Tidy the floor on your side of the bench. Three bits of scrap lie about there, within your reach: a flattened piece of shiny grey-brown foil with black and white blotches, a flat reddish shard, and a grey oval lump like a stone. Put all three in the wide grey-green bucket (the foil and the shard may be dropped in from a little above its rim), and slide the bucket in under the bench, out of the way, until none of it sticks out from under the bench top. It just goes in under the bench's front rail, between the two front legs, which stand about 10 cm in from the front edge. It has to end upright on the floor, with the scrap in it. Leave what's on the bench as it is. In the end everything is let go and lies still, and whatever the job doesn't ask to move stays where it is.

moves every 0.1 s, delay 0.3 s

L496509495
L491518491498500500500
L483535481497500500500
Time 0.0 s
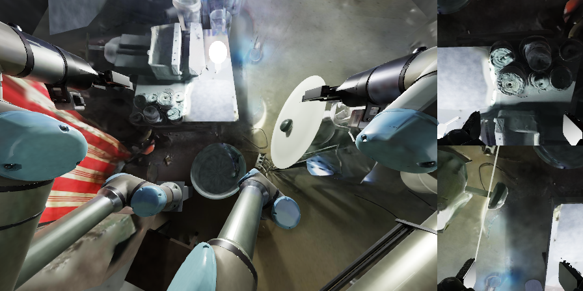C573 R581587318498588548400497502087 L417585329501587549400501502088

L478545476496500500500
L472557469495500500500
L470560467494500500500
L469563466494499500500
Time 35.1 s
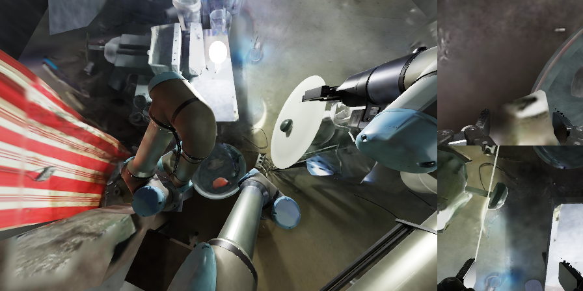C573 R581587318498588548400497502087 L449734287492599492600508503069

L544506479499498497490
L531504484499499498490
L514501493500499499519
L506501497500499499519
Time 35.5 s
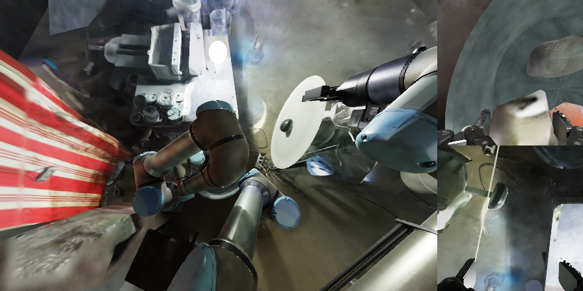C573 R581587318498588548400497502087 L472737275499600492600502507069

L500500500500500500519
L498500500500500500508
hold
hold
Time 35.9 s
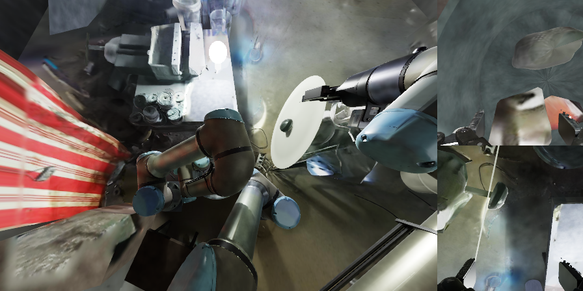C573 R581587318498588548400497502087 L478737272501600491600500508084

hold
hold
hold
hold
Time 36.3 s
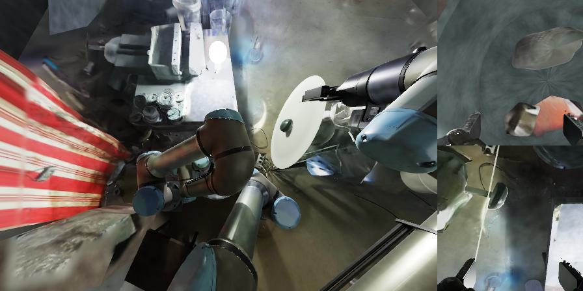C573 R581587318498588548400497502087 L478737272501600492600500508088

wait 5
R493507497500498500500 L496492505500496499500
R486515494499497499500 L491484510500492498500
R472530488498494498500 L483467520499484496500
R464539484497492497500 L477457526499479494500
R455549480497489497500 L472445533499474492500
R452552479497488496500 L469442534499472491500
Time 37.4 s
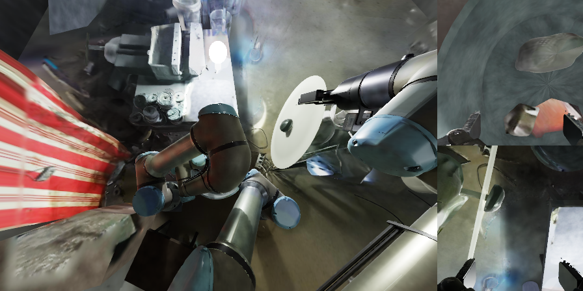C573 R578591317498588547400497499087 L475734275503600491599499514088

R450555478497488496500 L469437535499471491500
R450555477497489496500 L469437534499471491500
R450555477497489496500 L471435533499471491500
R450555477496488496500 L471435533499470491500
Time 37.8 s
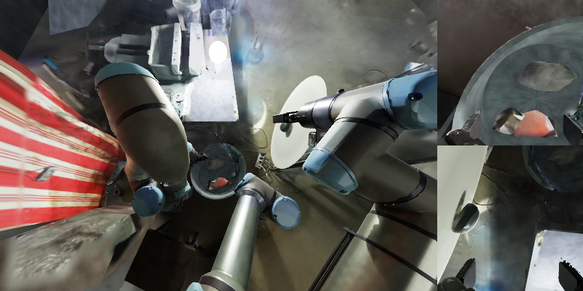C573 R562608310495590543401501486087 L465715286514599492589491545088

R450554478496488496500 L472433531499470491500
R451555478496488497500 L472432530499470491500
R450555478497489497500 L474433527499469492500
R450556477497489496500 L475435526499466492500
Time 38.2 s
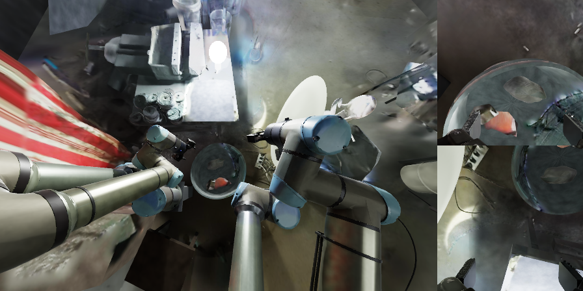C573 R544628302494592539404505472087 L454692298526596498565484575088

R450555477496489496500 L476437524500463493500
R451556477496488496500 L477438523500461492500
R452557478496488497500 L478438521500461493500
R452558478497489497500 L478438520499461492500
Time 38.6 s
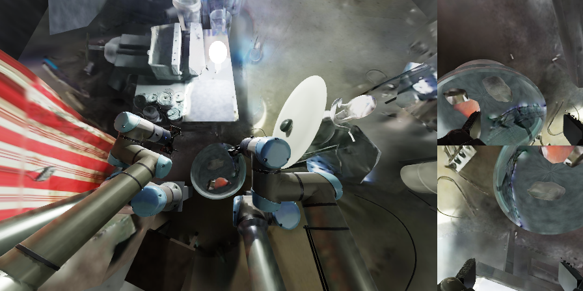C573 R526648295493594534410508458087 L444668307535593509528481594088

R455560479496489496500 L478436518499461493500
R457562479496489496500 L478436517499461493500
R461565481496488496500 L480435516500461493500
R463567482497488496500 L480435516500461493500
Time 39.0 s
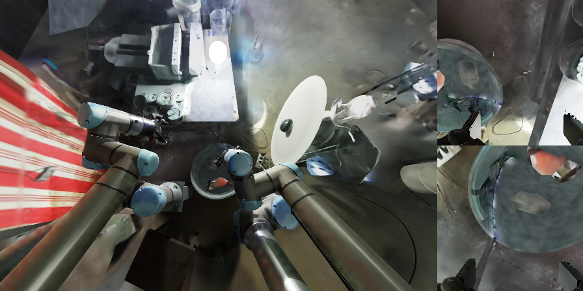C573 R508668287492596528417509445087 L436646315534590526478481596088

R469570485496488496500 L481434514500460493500
R472571486496488496500 L481434513499460493500
R478573490496487496500 L481434512499461493500
R481575491496486496500 L481433513499461492500
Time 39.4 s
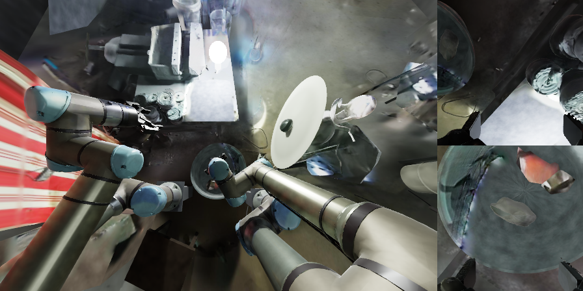C573 R493692281493597523427510433087 L428623321526588540433487573088

R489570494496487496500 L482438511500464493500
R493564495496489496500 L484444510500467494500
R498546498498492497500 L488460507500477496500
R499534499499494498500 L492471506500483497500
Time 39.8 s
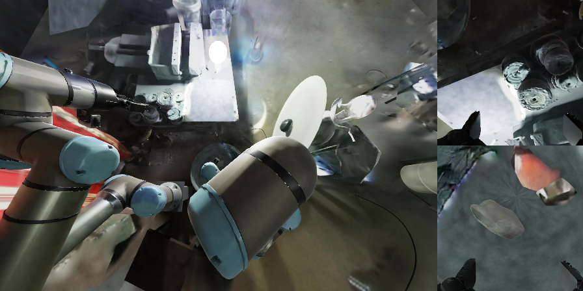C573 R486718277495598517439510421087 L421600325512587548405495532088

R500515500 L497487503500492499500
R500507500 L499493501500497499500
hold
hold
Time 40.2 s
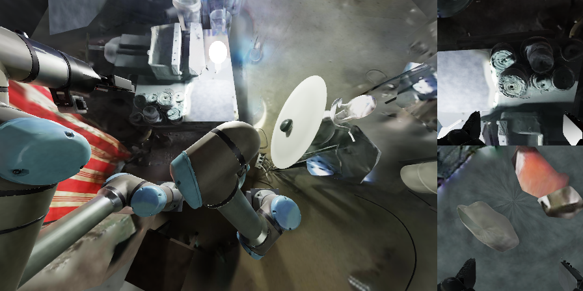C573 R485735276497599514447510416087 L417586328502587549400500503088

hold
hold
hold
hold
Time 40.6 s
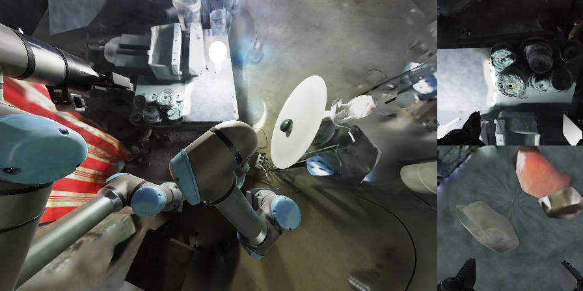C573 R485736276497599514448510415087 L417585328502587549400501502088

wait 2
R496509505
R492518510
R484536522
R480546528
R470552536
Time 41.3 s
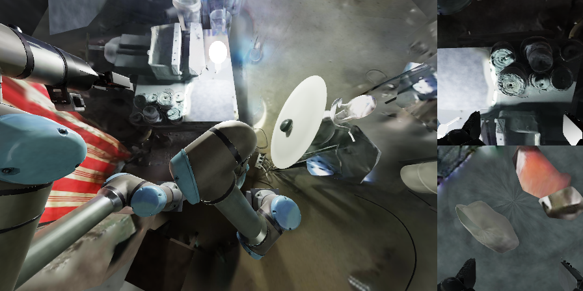C573 R484737277497599514448510415087 L417585328502587549400501502088

R464548538
R460530535
R461514528
R467501519
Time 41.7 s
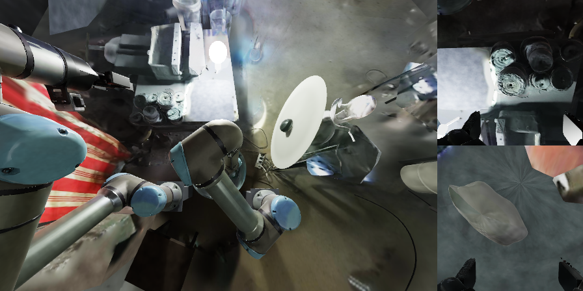C573 R476753288497599514448510415087 L417585328502587549400501502088

R471499517
R473498519
R469498524
R463498531
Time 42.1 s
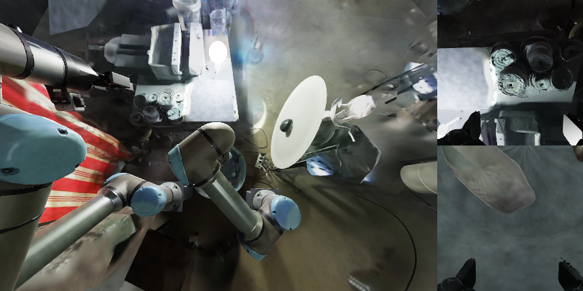C573 R463759298497599513448510415087 L417585328502587549400501502088

R458498535
R454499537
R454500535
R452500531
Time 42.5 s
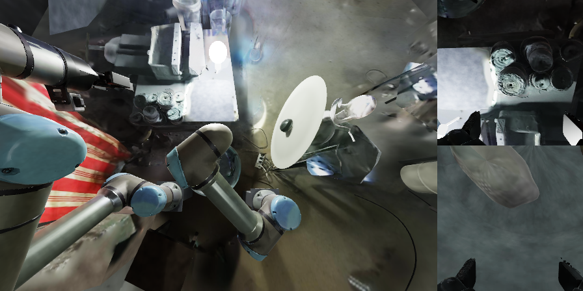C573 R452759307497599514448510415087 L417585328502587549400501502088

R450500528
R448500524
R447500521
R458500515
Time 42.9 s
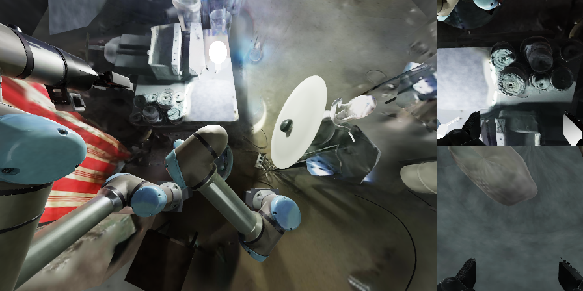C573 R435759319497599514448510415087 L417585328502587549400501502088

R468500510
R486500504
R492499501
hold
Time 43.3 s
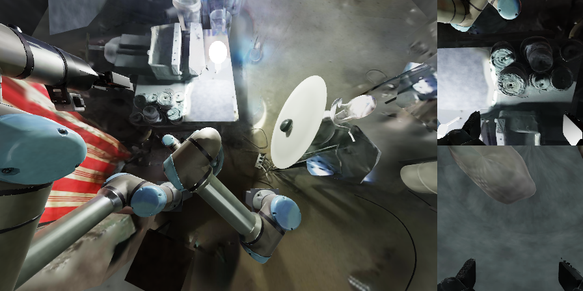C573 R418759327497599514448510415087 L417585328502587549400501502088

hold
hold
hold
R503490498500502501500
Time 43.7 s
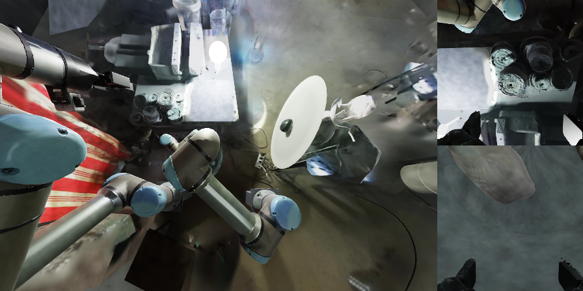C573 R416759327497599514448510415087 L417585328502587549400501502088

R507481496500504501500
R515462491500508502500
R520450489501510503500
R531445477502513504500
R537449468502514504500
R545466455502515504500
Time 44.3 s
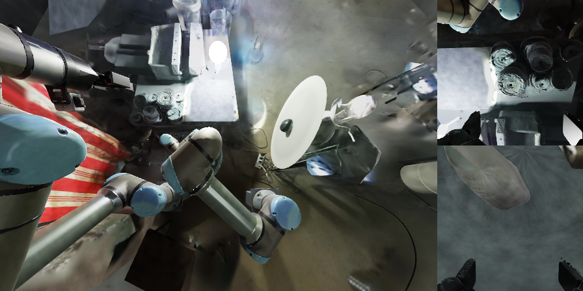C573 R419751325496599514443509418087 L417585328502587549400501502088

R545479448501514504500
R547494442501514504500
R547496442501514503500
R546499440502513503500
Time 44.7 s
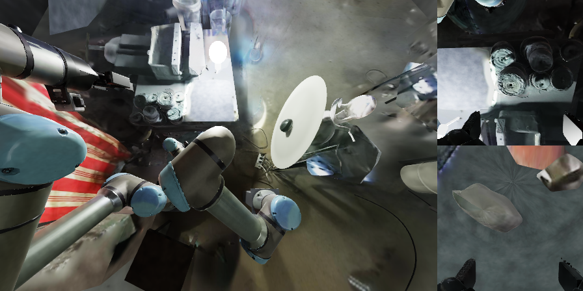C573 R433735311494598517429508430087 L417585328502587549400501502088

R544499440502513503500
R541500437502513504500
R539501436501514504500
R535501433501513503500
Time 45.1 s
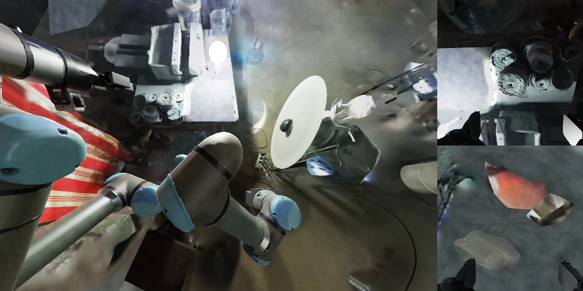C573 R450734289493598519418506443087 L417585328502587549400501502088

R532502432501513503500
R527503436502512503500
R523504442502511503500
R515503458501508502500
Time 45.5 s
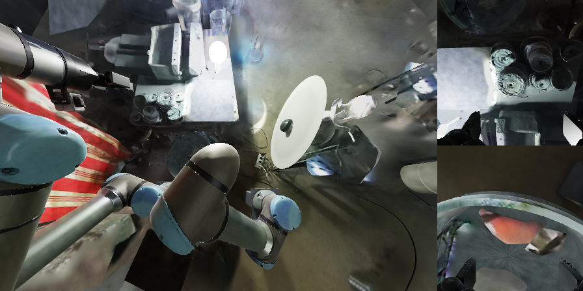C573 R463734265493597522409503458087 L417585328502587549400501502088

R511503469500506501500
R505501487
R503501494
hold
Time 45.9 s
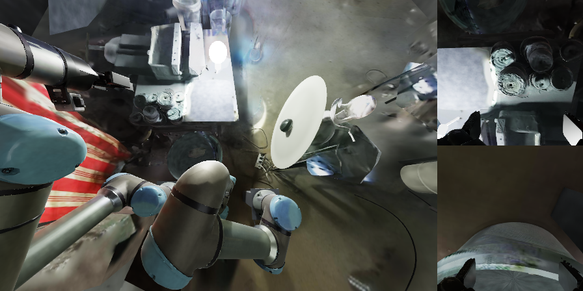C573 R470735246492597524405500470087 L417585328502587549400501502088

hold
R499511500
R498522500
R495542499
R493554498501501500500
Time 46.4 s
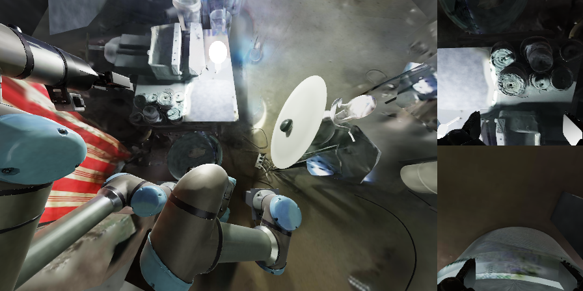C573 R471736243493597524404500471087 L417585328502587549400501502088

R492553501
R491542506500502500500
R490523515
R489513521
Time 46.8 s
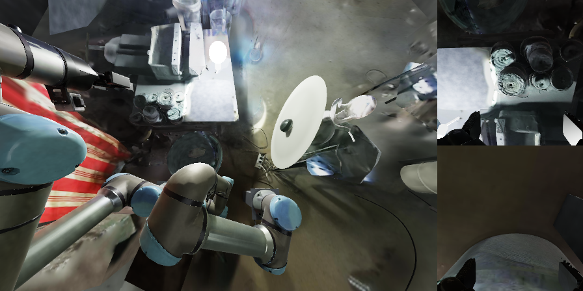C573 R469750243493597525404500472087 L417585328502587549400501502088

R489504526501500500500
R489503527
R488502537505500501500
R486501547508500502500
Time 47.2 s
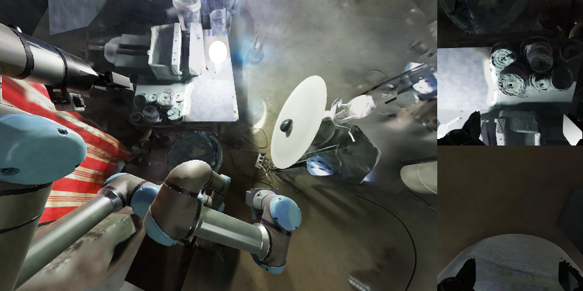C573 R466759248493597525404500473087 L417585328502587549400501502088

R483500556511500504500
R483501557511500503500
R484501557511500503500
R483501557511500503500
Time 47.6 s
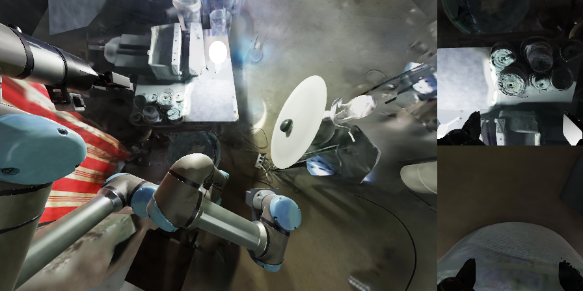C573 R461760262491595531404500473088 L417585328502587549400501502088

R483500557511501504500
R481501557512501504500
R489500537508501502500
R495500516504501500500
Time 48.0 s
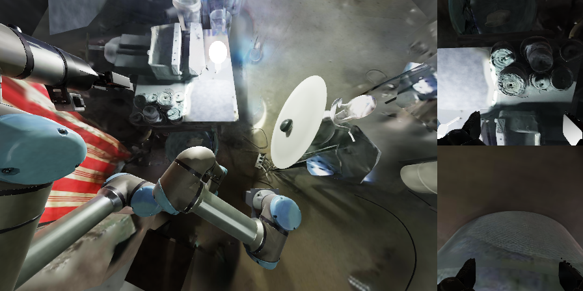C573 R455760283488589544404500473088 L417585328502587549400501502088

hold
hold
hold
hold
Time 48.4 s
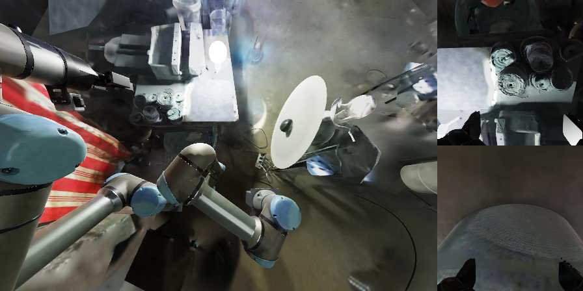C573 R452760294487585552403501474088 L417585328502587549400501502088

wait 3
R498500510500499501500
R495501520
R490501536502498501500
R488502545503498501500
R485503551509500503500
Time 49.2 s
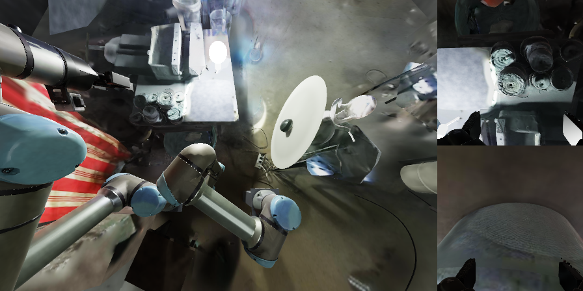C573 R451760296486584552403500474088 L417585328502587549400501502088

R483503552513504504500
R482503551517506504500
R483502551517507504500
R484503549517507504500
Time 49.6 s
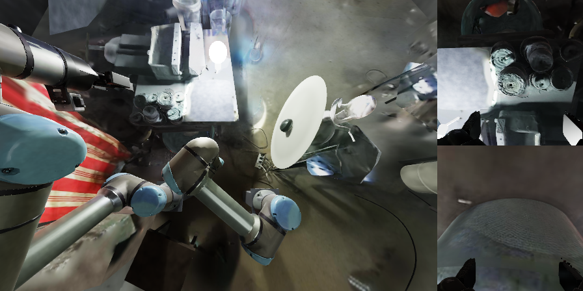C573 R446760312484580557404499473088 L417585328502587549400501502088

R485503549517507503500
R486503549516506502500
R488503549515505502500
R490503551513505502500
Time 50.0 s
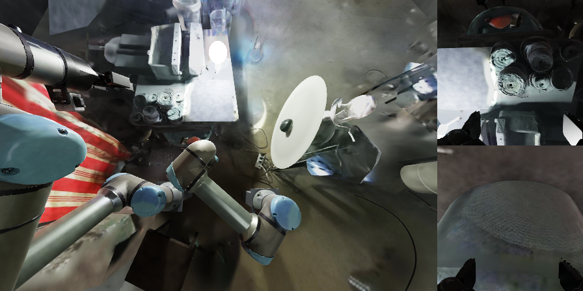C573 R440760331486565575402499482088 L417585328502587549400501502088

R492504551511504502500
R492504550510503501500
R494505549510503501500
R495504539508502500500
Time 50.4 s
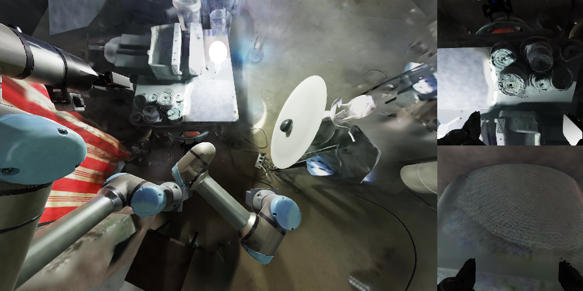C573 R435761349489550586401499488088 L417585328502587549400501502088

R498504529506502500500
R500504513
R501503506
R503503500
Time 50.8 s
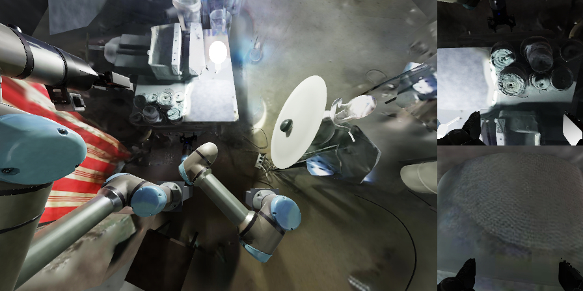C573 R432761365491539592400499491088 L417585328502587549400501502088

R502503500
R502503500
R502503500
R502503500
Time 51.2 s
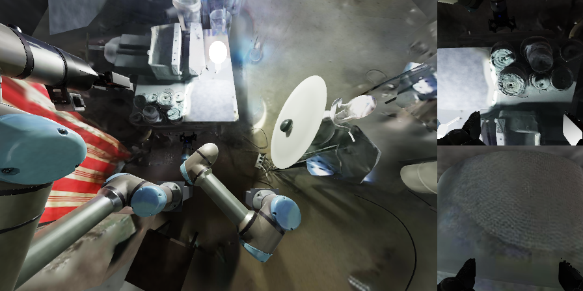C573 R432762368492537592400500491088 L417585328502587549400501502088

R502503500
R502502500
R501501500
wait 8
R502498491499500500500
R503496483498500500500
R503489468496500500500
R502483459495500500500
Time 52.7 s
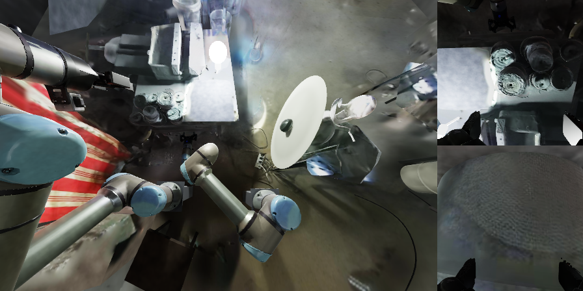C573 R432762368492538592400500492088 L417585328502587549400501502088

R504479446493500500500
R505478441492500500500
R504479444492500500500
R503482451493500500500
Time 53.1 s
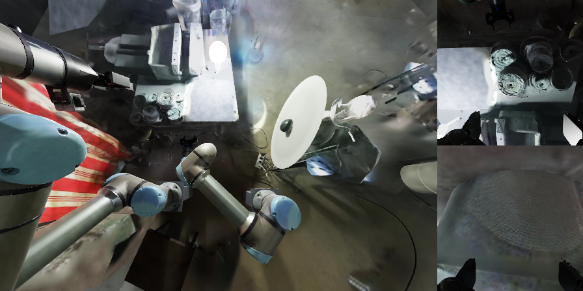C573 R435760356493543590400501492088 L417585328502587549400501502088

R502486466496500500500
R501489475497499501500
R499494489
R498496495
